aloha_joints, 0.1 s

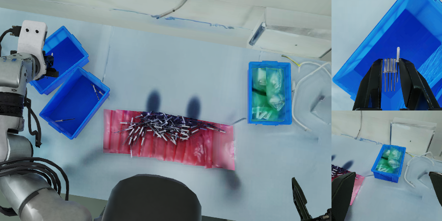R joints 20 -21 -63 -38 35 38 70, 173 -270 200, 86 41 -30, 42 -91 -4, 82. L joints -57 63 -26 37 -56 66 -10, 334 326 52, 40 1 -91, 4 -100 1, 18. Camera 110 4 969, 17 3 -98, 19 -98 0
[-0.988, 1.102, -0.450, 0.640, -0.976, 1.154, -0.178, 0.22, 0.357, -0.372, -1.103, -0.659, 0.604, 0.666, 1.227, 1.00]

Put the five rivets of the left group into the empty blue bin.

[-0.967, 1.053, -0.489, 0.729, -0.923, 1.043, -0.231, 0.17, 0.357, -0.372, -1.103, -0.659, 0.604, 0.666, 1.227, 1.00]
